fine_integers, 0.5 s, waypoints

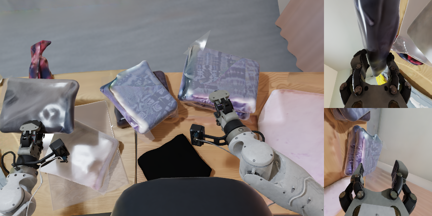R 434 -174 265, 83 23 -51, 49 14 86, 84. L 391 420 203, 94 0 -34, -34 0 -94, 52. Camera 180 10 1051, 30 -1 -95, -4 -100 0
43446,-17403,26478,13964,18444,10471,8441,39103,41997,20255,-14663,14563,-10225,5180

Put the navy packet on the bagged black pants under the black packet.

43879,-19024,26462,14053,18459,10308,8486,39095,41986,20239,-14657,14561,-10223,1224
